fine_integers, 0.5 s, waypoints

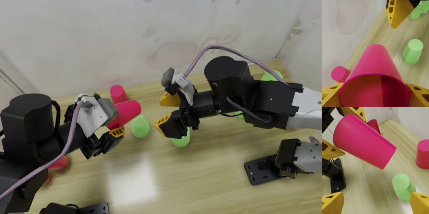R 183 10 209, 21 86 -46, 83 -41 -38, 69. L 194 126 224, 39 -73 -56, -91 -39 -12, 58. Camera -5 61 713, 37 -10 -92, -25 -97 0
18315,1033,20871,-19532,-9253,-8292,6905,19377,12606,22356,20091,-14149,11596,5848

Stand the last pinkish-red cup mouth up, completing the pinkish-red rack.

21369,4544,13524,-21609,-13802,-9145,6968,21732,22814,20376,23186,-20703,3968,4798
